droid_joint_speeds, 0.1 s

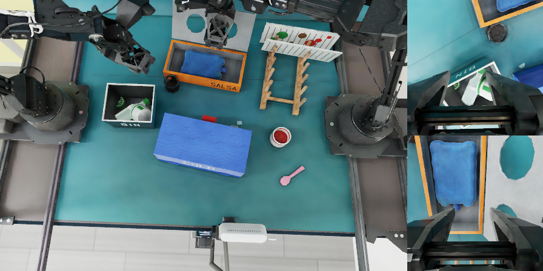R joints -27 26 -15 3 71 -18, 215 -14 131, 2 13 -99, 99 -16 0, 48. L joints 13 -19 34 12 65 -52, 102 198 174, 22 -13 -97, -48 -88 1, 49. Camera -277 6 836, 27 0 -96, 4 -100 1

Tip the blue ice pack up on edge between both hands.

[0.02, -0.03, 0.07, -0.01, -0.04, -0.06, 0.26, 0.00, 0.00, 0.00, 0.00, 0.00, 0.00, 0.25]
